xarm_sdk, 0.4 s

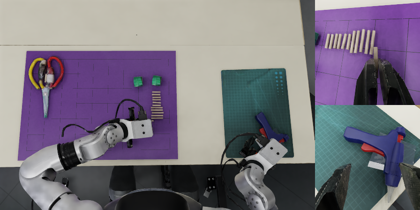R 169 -322 68, 54 -50 -68, -67 -74 1, 57. L 246 19 35, 30 -60 -74, -95 -14 -28, 4. Camera 149 1 864, 18 -2 -98, -1 -100 2
right.set_servo_cartesian([169.5, -321.9, 67.7, 179.0, -47.5, -41.2])
right.set_gripper_position(594)
left.set_servo_cartesian([245.8, 19.4, 35.1, -159.6, -37.8, -94.7])
left.set_gripper_position(38)

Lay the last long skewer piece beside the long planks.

right.set_servo_cartesian([159.7, -341.0, 59.3, 179.0, -45.6, -48.7])
right.set_gripper_position(604)
left.set_servo_cartesian([245.0, 11.5, 32.6, -156.9, -37.8, -101.6])
left.set_gripper_position(0)
